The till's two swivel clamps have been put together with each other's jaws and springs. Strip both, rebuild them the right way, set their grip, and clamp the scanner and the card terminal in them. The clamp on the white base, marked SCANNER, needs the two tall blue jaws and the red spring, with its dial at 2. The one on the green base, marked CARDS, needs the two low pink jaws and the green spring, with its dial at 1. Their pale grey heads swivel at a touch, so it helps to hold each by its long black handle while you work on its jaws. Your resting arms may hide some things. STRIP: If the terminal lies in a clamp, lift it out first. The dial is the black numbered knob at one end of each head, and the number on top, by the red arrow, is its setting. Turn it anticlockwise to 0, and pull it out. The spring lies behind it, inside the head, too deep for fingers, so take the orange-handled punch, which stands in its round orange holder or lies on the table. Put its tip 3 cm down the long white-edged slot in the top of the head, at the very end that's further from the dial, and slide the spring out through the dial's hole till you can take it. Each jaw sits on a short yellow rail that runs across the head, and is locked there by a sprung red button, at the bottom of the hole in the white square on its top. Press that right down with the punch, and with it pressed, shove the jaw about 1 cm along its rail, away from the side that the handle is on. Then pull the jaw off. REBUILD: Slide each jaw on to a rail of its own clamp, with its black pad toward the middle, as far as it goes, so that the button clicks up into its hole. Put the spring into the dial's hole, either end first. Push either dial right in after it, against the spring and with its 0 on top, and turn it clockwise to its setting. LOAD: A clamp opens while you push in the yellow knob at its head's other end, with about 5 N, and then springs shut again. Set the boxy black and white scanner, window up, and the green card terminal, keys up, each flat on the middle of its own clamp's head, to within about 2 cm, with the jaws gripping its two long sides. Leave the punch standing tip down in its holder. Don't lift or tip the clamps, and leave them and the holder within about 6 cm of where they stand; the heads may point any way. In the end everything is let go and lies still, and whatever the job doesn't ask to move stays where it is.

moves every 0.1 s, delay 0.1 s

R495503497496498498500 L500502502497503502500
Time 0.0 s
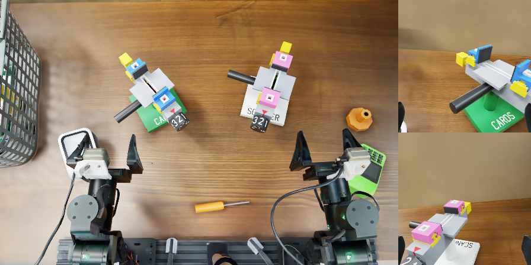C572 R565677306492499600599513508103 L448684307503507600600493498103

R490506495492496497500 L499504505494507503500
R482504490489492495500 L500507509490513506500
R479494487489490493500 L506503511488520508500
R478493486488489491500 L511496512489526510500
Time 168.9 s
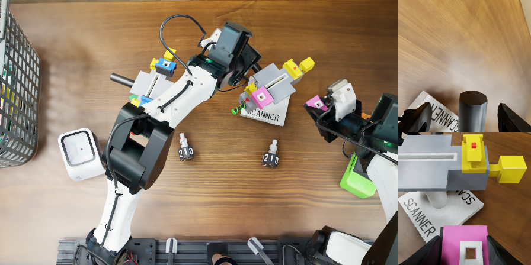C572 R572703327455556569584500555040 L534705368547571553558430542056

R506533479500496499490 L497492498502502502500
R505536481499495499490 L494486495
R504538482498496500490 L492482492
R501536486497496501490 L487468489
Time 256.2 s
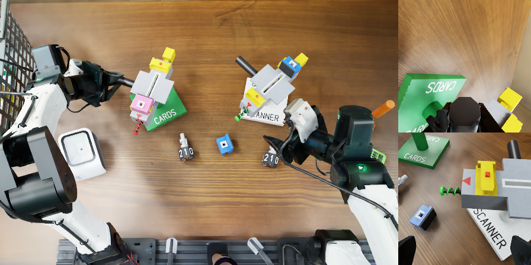C572 R547692314442558557570499572084 L446704354554567551525429566020

R526518486501497502500
R533523486500499502500
R520519487500497502500
R517519488501497502500
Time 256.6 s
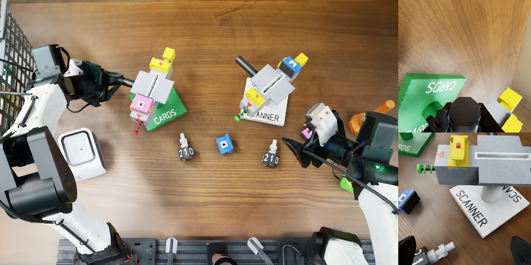C572 R559697313445558560572498569084 L446704354554567551525429566020

R522521489500498502500
R529526489499500502500
R518519489
R514516493503499501500
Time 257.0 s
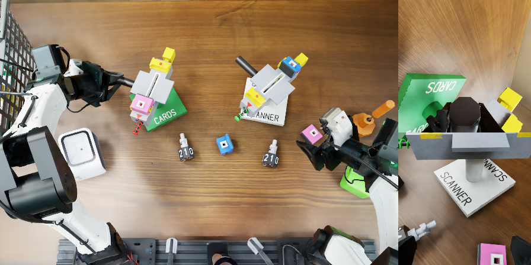C572 R568703312447559561575500566084 L446704354554567551525429566020

R513516495503500502500
R515519496501501502500
R511519493500501503500
R508515494501501503500
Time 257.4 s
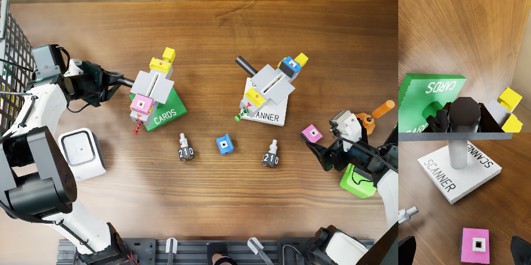C572 R575708313450559563577498563084 L446704354554567551525429566020

R502509493501500503500
R497510493501500503500
R496510495501501503500
R495512494499502504500
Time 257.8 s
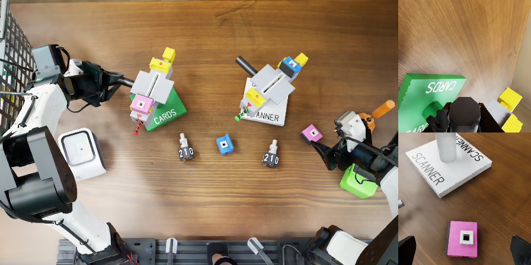C572 R578710315452558566578494562084 L446704354554567551525429566020

R495513493498502505500
R495514493497503505500
R495514493497503505500
R495513492496503505500
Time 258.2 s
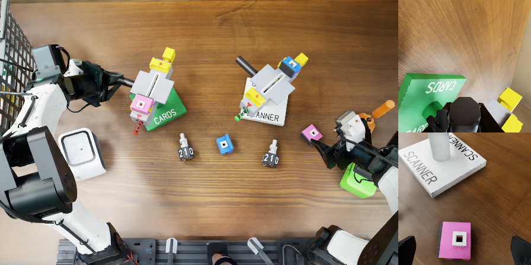C572 R579712316453557568580494560084 L446704354554567551525429566020

R495511490496502505500
R494509490497501504500
R494508490497501504500
R493507490497500504500
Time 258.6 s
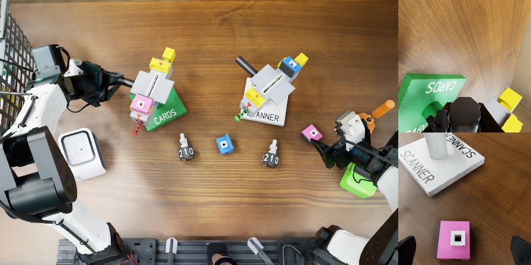C572 R580713317453557568580495559084 L446704354554567551525429566020

R493507490497500504500
R495505492498500503500
R496502495
R498500497
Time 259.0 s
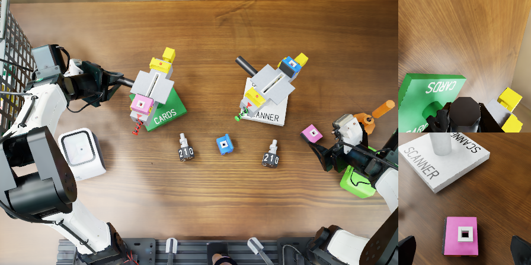C572 R578715314452558566581499559084 L446704354554567551525429566020

R498499498
R499499499
hold
hold
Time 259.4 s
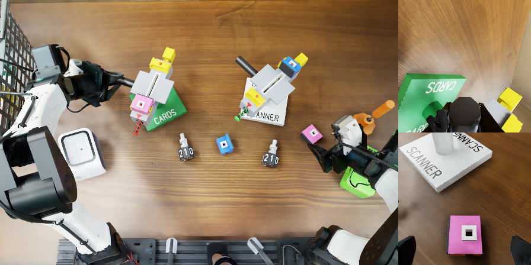C572 R578715314452557566581500559084 L446704354554567551525429566020

hold
R498505502
R496511505
R494517506
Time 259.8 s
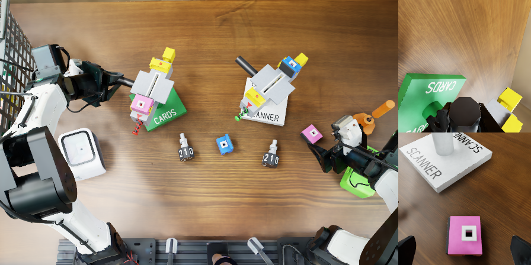C572 R578715315453556568581498559084 L446704354554567551525429566020

R492521505
R493517503
R495514503
R497512505
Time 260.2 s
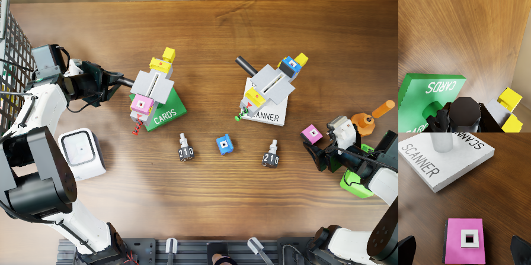C572 R576719316451555567581499559084 L446704354554567551525429566020

R497513505
R497511503
R497510503
R498510504
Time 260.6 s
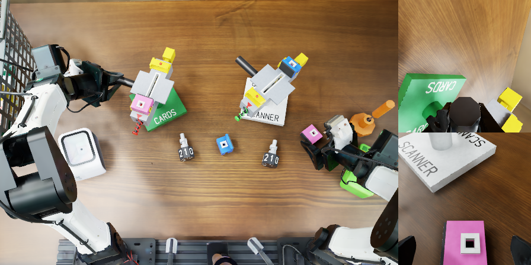C572 R575721318451555567581500559084 L446704354554567551525429566020

R497512505
R497511503
R498509502
R499506501
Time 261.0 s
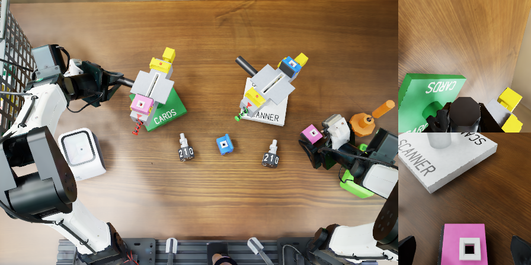C572 R575723318451556567581500559084 L446704354554567551525429566020

R500505501
R500505501
R500505501
R500504501
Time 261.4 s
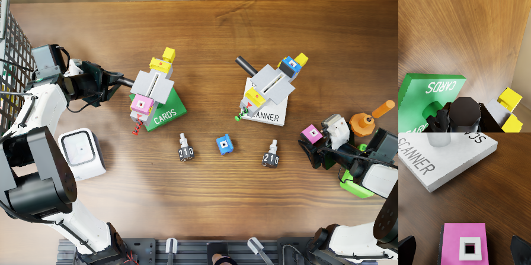C572 R575724319451556567581500559084 L446704354554567551525429566020

R500502501
hold
hold
hold
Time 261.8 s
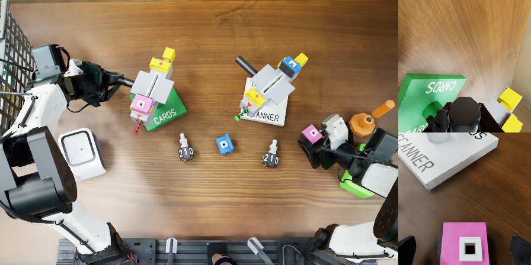C572 R575725319452557567581500559084 L446704354554567551525429566020

R500500500501499500460
R500500500501499500460
R500500500501499500462
R500498501501499500480
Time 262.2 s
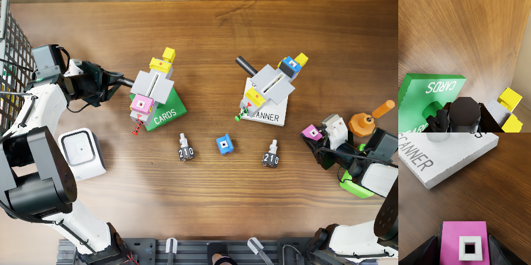C572 R575725319452557566581500559040 L446704354554567551525429566020

R500498501501499500486
R500498501501499500486
R500498501501499500486
R500488501
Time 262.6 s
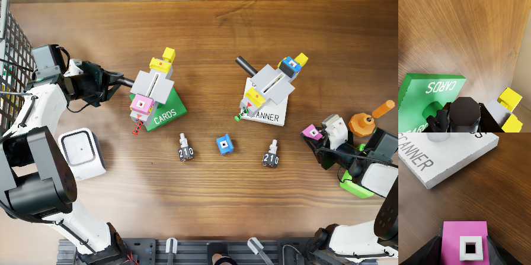C572 R575725319452557566581499559040 L446704354554567551525429566020

R500478500
R502468503
R505461509505501497490
R506469511506501497490
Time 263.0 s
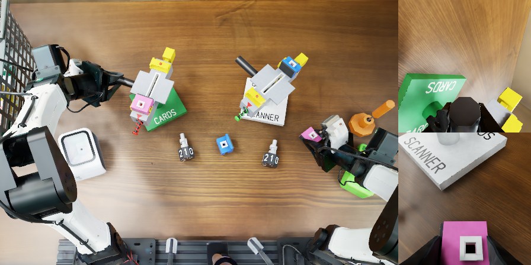C572 R573720316450559564580503559040 L446704354554567551525429566020

R506480509505501498490
R504490507
R503491506
R503491506
